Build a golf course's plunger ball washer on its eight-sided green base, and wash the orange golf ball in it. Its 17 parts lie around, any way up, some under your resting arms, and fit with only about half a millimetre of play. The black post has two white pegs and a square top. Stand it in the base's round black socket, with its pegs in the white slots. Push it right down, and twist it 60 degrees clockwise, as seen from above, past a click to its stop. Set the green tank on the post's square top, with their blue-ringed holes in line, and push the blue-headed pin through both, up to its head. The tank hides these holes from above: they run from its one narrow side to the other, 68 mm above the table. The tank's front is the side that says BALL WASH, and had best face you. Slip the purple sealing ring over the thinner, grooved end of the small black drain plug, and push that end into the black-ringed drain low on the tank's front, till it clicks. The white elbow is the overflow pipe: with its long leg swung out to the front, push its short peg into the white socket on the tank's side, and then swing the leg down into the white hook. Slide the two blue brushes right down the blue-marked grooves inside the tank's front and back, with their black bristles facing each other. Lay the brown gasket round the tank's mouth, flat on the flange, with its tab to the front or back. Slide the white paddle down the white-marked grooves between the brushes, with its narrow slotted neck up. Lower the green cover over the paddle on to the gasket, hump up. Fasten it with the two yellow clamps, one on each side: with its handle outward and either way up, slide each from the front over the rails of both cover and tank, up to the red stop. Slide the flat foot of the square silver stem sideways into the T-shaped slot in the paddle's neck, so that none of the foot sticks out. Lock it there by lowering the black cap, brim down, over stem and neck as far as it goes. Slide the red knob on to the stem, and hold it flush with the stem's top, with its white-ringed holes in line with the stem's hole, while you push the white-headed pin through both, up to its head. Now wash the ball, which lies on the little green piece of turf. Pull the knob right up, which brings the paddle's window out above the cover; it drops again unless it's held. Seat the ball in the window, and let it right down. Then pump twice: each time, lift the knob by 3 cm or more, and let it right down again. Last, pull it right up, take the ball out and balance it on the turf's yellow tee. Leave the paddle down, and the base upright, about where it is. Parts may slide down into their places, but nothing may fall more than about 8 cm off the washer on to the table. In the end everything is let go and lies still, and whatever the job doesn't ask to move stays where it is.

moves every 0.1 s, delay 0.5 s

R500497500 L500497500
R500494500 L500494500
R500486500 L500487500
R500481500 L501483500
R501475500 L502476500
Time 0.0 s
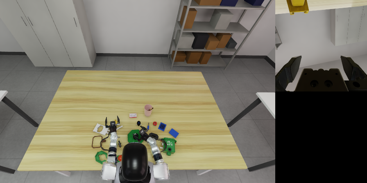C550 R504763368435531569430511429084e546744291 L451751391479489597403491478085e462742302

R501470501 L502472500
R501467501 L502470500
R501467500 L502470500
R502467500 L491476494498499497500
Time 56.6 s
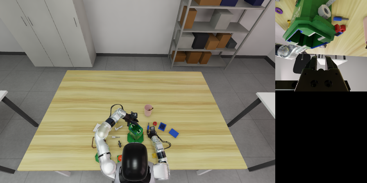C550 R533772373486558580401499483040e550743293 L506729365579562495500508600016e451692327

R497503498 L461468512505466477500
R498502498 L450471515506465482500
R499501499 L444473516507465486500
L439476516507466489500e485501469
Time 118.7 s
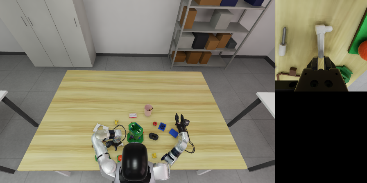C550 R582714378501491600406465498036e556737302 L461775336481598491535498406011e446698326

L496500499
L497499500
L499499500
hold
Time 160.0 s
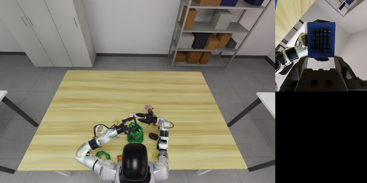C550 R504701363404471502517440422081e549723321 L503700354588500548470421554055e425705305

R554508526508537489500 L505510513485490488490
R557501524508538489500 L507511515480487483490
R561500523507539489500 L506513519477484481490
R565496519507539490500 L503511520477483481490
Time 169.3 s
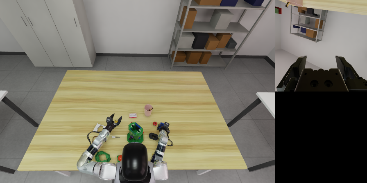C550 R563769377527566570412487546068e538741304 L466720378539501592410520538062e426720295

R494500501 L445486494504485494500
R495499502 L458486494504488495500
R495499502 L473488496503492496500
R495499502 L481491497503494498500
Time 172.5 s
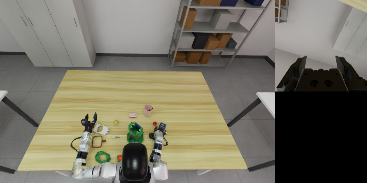C550 R560778376532571563411500546068e536740306 L421714377497490599406533501062e423718285

R504505501500501501460
R504505499499501501460
R503504497499501500460
R503505496498501500460
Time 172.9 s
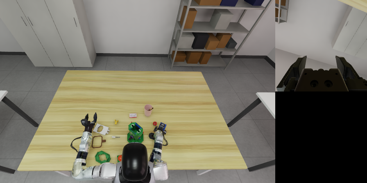C550 R560779378532571563411500546068e537739307 L421714377497490599406533501062e423718285

R502504496499501500460
R502505496
R502504496
R501504496
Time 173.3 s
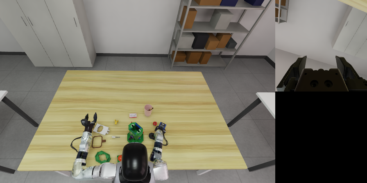C550 R561779379532570564411499546055e537739308 L421714377497490599406533501062e423718285

R501504497
R501504497
R501504497
R500504497
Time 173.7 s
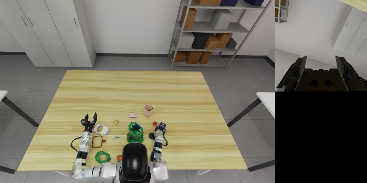C550 R561779379532570564411499546055e538739308 L421714377497490599406533501062e423718285

R500503497
R500500497 L503500500501501499506
R500497497 L505500500501503498506
R500490498 L516499499505508495500
R499483500 L526499499507513492500
R498474503503499502490 L543496498512522491500
R498465507507497504490 L557491496515530492500
R491455513514489509490 L565490493515534494500
R485448516520482513490 L568491490514536496500
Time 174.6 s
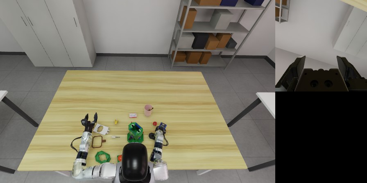C550 R562779378533571563412499547055e538739308 L422714377499488599406534503067e423718285

R472443515523473514490 L569492485512538497500
R460442512523467515490 L568496482511538498500
R449445506521463514490 L567495476511538498500
R443449501519462515490 L566494473511538497500
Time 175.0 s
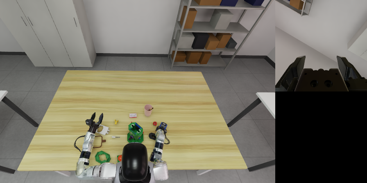C550 R562773377529572563411497545055e538739307 L437710376524472593415540534068e426723287

R441452495518462516490 L563491468511538497500
R440453491517462518490 L560490466510538496500
R443451487518464519490 L547492470508530496500
R445449485519465521490 L535495476505523497500
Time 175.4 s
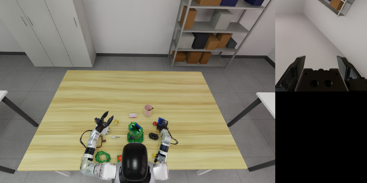C550 R554758380497559581404475515055e546739305 L460705371559455568441533573068e429726294

R448445483521467522490 L522497483503514498500
R452443481523469523490 L517498488502510499500
R457442477525471523490 L511499493502506499500
R460442473526471523490 L508499495501504499500
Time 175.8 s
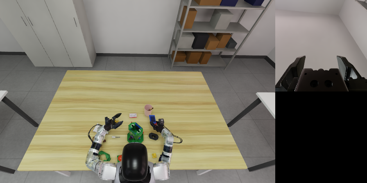C550 R535745378452540578415458468055e552738303 L481700361578445530480522595068e434728302

R464444468528472522490 L505500497
R467446465529473521490 L505500498
R476457468525479517490 L505500498
R483466474521484514490 L505500498
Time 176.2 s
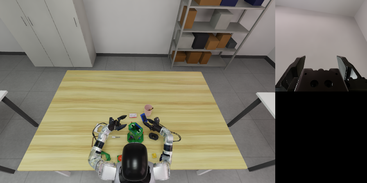C550 R518730372419508558446451432055e553737305 L487699356580442515495518598068e437729305

R490475480515489510490 L503500498
R492479484512492508490 L502499499
R496485490509495505490
R498487494507497503490
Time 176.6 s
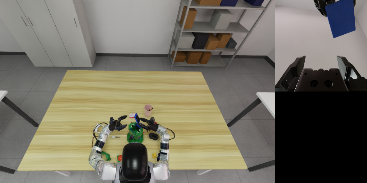C550 R505713362407474527483465408055e549737307 L488699355580441513496518598068e437729306

R500490497505499502490
R500491498503499502490
R500492498503499502490
R500492498503499502490
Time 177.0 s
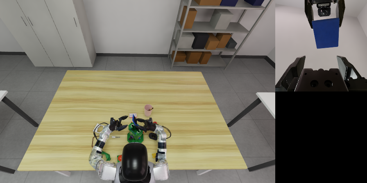C550 R501708356408462511497477403055e546737308 L489699355580441512498518598068e437729306

R500493498503500502490
R500495498
R500497499
hold
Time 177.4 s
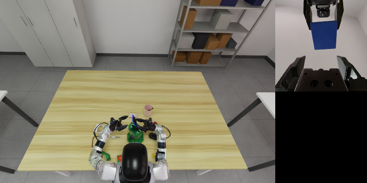C550 R501706355408461509499479402055e546737308 L489699354580441512498518598068e438729306

hold
hold
hold
hold
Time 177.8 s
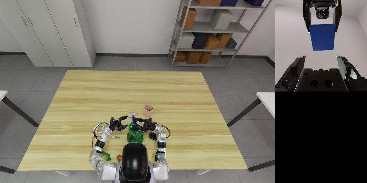C550 R501705355409459508500482402055e546737308 L489699354580441512498518598068e438729306

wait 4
L506496501499501501500
L512492503497501501500
L517489503496502501500
L518489503495502500500
L516489502497501500500
L515490501
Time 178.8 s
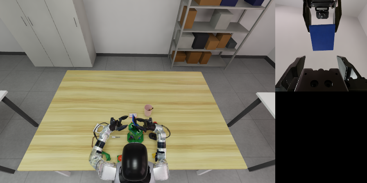C550 R501705355409459508500482402055e546737308 L489699355580441512498518598068e438729306

L509494501499500499460
L504498500499500499460
L500499499500501500460
L500499499500501500460
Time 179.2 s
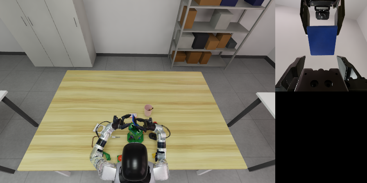C550 R501705355409459508500482402055e546737308 L495695356581443513499521598068e439728309

L500500499500501500460
hold
hold
hold
